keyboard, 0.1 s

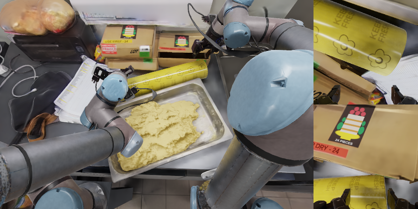R 200 630 569, -23 97 7, 96 21 18, 66. L -196 636 461, -20 71 68, -83 24 -50, 86. Camera 769, -2 90 44, 100 3 0

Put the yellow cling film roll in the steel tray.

R> f1 s1 k1 q1 z5 L> x1
